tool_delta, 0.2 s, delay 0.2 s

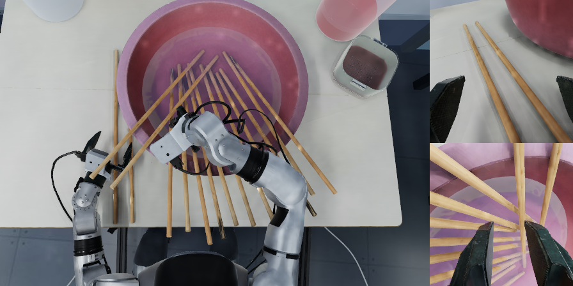R -40 676 177, -36 91 21, -59 -40 70, 27. L -213 803 177, 29 23 93, 94 10 -32, 82. Camera 859, 7 97 21, 100 -7 0

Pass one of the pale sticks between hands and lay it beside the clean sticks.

R518514516500499484498
